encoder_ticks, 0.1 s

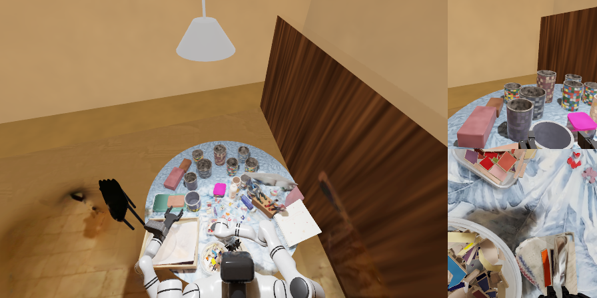R joints 83 122 -130 -57 -119 -101 228, 247 -41 79, -7 -27 -96, 46 -86 21, 9. L joints 9 -121 56 104 103 62 -120, 426 313 245, 92 -29 -28, -30 -95 2, 62. Camera -46 60 1306, 67 -3 -74, -3 -100 1
2989,3437,568,1396,698,904,4639,9,2151,668,2681,3227,3222,2751,688,62

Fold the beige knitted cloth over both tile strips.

2993,3435,571,1396,699,908,4638,0,2151,668,2681,3227,3222,2751,688,62
